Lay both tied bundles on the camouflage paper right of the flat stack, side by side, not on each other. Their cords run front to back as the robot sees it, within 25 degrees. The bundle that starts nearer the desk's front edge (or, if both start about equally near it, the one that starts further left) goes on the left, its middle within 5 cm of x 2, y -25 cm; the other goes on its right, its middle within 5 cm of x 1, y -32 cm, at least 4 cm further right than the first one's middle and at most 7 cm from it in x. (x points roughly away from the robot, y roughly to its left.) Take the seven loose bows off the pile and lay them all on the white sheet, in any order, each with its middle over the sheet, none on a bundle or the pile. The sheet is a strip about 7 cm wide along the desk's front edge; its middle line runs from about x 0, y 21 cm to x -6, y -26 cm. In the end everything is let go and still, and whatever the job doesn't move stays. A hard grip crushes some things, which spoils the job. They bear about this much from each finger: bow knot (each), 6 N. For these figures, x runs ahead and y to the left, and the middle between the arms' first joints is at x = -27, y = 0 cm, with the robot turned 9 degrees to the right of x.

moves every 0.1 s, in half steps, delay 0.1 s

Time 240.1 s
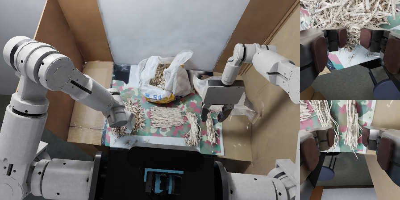C568 R581785340503597476600496493070e589620308 L466809335500600500588500453031e442622319

hold
hold
hold
hold
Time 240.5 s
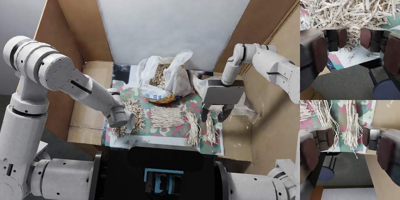C568 R581785340503597476600496493069e589620308 L466809335500600500588500453032e442622319

hold
hold
hold
hold
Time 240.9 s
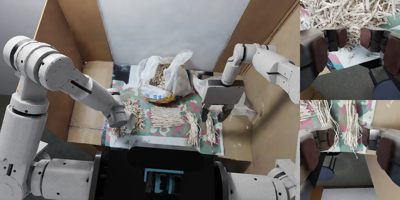C568 R581785340503597476600496493070e589620308 L466809335500600500588500453032e442622319

hold
hold
hold
hold
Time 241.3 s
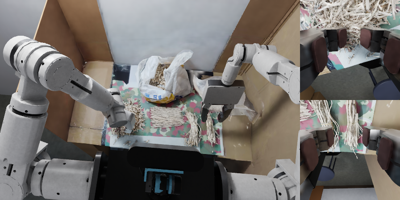C568 R581785340503597476600496493070e589620308 L466809335500600500588500453032e442622319

hold
hold
hold
hold
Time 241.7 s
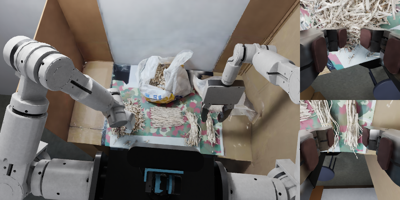C568 R581785340503597476600496493070e589620308 L466809335500600500588500453032e442622319

hold
hold
hold
hold
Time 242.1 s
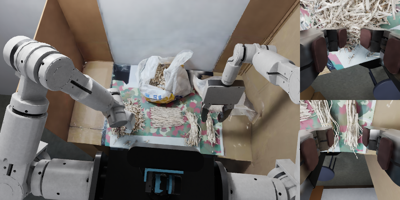C568 R581785340503597476600496493069e589620308 L466809335500600500588500453032e442622319

hold
hold
hold
hold
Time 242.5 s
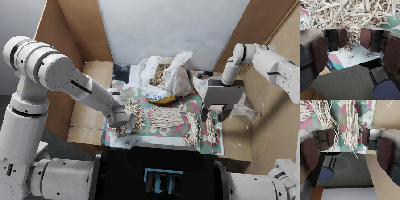C568 R581785340503597476600496493070e589620308 L466809335500600500588500453032e442622319

hold
L500496500
L498494500
L500484498
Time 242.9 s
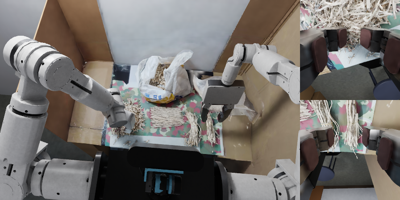C568 R581785340503597476600496493070e589620308 L466808335500600500588500453032e441621318

L498472496
L500468496
L500468498
L500478500
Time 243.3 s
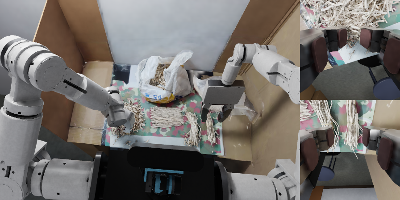C568 R581785340503597476600496493070e589620308 L465803334499600500588500453032e439618317

L500488500
L500494500
hold
hold
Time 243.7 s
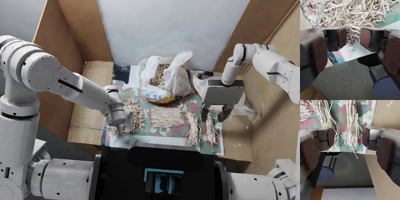C568 R581785340503597476600496493070e589620308 L465801334500600500588500453032e437617316

hold
hold
hold
hold
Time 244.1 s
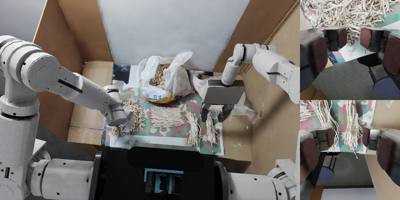C568 R581785340503597476600496493069e589620308 L465801334500600500588500453032e437617316

hold
hold
hold
hold
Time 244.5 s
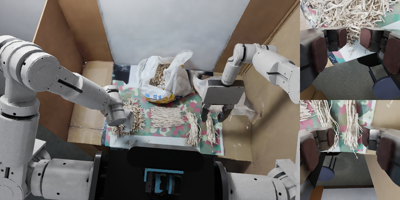C568 R581785340503597476600496493070e589620308 L465801334500600500588500453032e437617316

hold
hold
hold
hold
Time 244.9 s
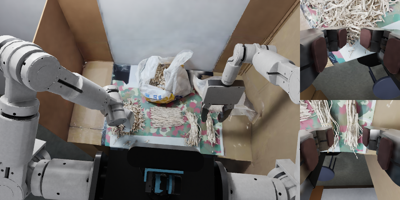C568 R581785340503597476600496493069e589620308 L465801334500600500588500453032e437617316

hold
hold
L500494500
L500486500
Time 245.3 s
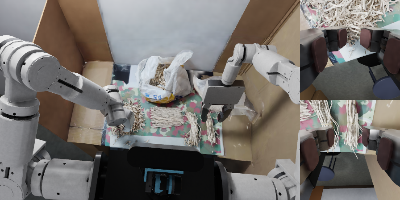C568 R581785340503597476600496493070e589620308 L465800334500600500588500453032e435616315

L502466500
L502450500
L522456494499512494500
L539470487497524490500
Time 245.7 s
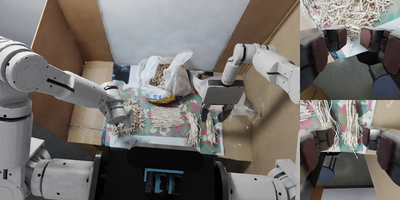C568 R581785340503597476600496493069e589620308 L467793334501600499587499450032e430613315

L558486477497540486500
L574496470494552482500e479514532
L577500463492554481500
L579502465494552480500
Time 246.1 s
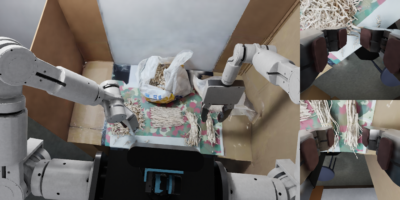C568 R581785340503597476600496493070e589620308 L480791328511599494563488423032e423615321

L581502465494554480500
L581500463492554481500
L579504465492552481500
L579508465492552481500e509562553
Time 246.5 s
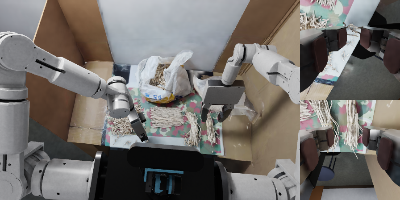C568 R581785340503597476600496493070e589620308 L499791320521596481518477404032e420627334

L560530471495538486500e533552535
L542548480497524490500
L517564487498514496500
L505572494e549536510
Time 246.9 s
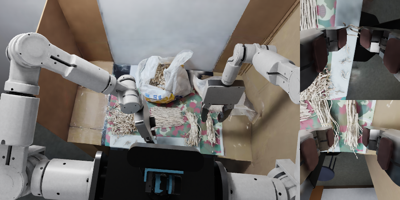C568 R581785340503597476600496493070e589620308 L507801317524594475501474403032e425637341

L498570496e552528500
L498566500
L498546498
L498526496
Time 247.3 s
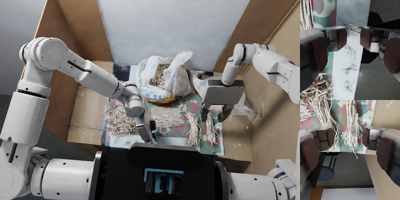C568 R581785340503597476600496493070e589620308 L507812317524594475501474403032e432642342

L498508498500500500512
L500500500500500500512
L500498500500500500512
L500496500500500500518e509490491
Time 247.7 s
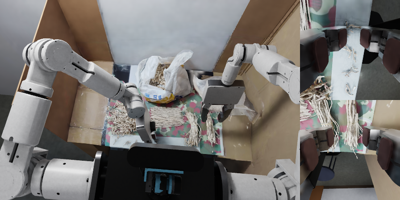C568 R581785340503597476600496493070e589620308 L507813317524594475501474403050e434643342

Le509492491
L500500502500500500505
hold
hold
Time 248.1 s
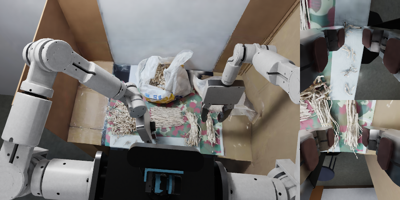C568 R581785340503597476600496493070e589620308 L507812316524594475501474403051e434642341

hold
hold
L500500500500500500507
hold
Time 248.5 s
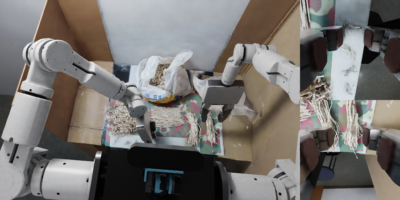C568 R581785340503597476600496493069e589620308 L507812316524594475501474403052e434642341

hold
L500500500500500500508
hold
hold
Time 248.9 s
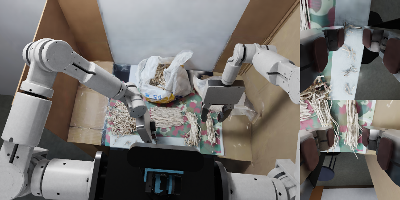C568 R581785340503597476600496493070e589620308 L507812316524594475501474403050e434642341

L500500500500500500507
hold
hold
L492474519509504507500
